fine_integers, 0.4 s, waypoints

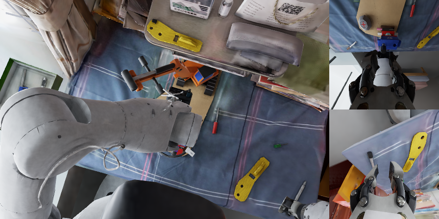R 171 -447 88, -5 11 -99, 33 94 9, 30. L 298 2 259, 0 0 -100, 0 -100 0, 28. Camera 218 8 1192, 16 4 -99, 27 -96 0
17071,-44657,8770,-5137,-30266,-1590,2967,29770,222,25866,-31388,9,-71,2834

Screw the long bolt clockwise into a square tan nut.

14685,-49502,4144,-4700,-31718,42,3956,29773,229,25864,-31386,11,-67,2844
